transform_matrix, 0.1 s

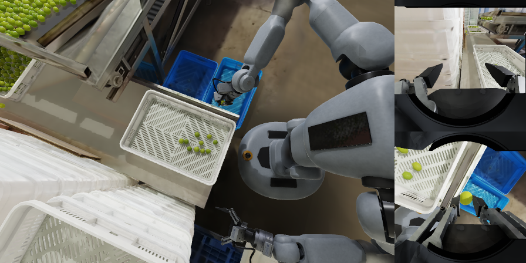R 358 -273 149, 17 -9 -98, 16 -98 12, 29. L 409 322 279, 92 -26 -29, -27 -96 1, 98. Camera 479 141 1103, 2 -24 -97, -100 -5 0
right matrix: 0.972 0.160 0.170 0.358 0.177 -0.980 -0.089 -0.273 0.153 0.117 -0.981 0.149; gripper: 0.029
left matrix: 0.283 -0.272 0.920 0.409 -0.069 -0.962 -0.263 0.322 0.957 0.011 -0.291 0.279; gripper: 0.098

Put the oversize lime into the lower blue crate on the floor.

right matrix: 0.972 0.161 0.173 0.312 0.182 -0.977 -0.115 -0.319 0.150 0.143 -0.978 0.139; gripper: 0.019
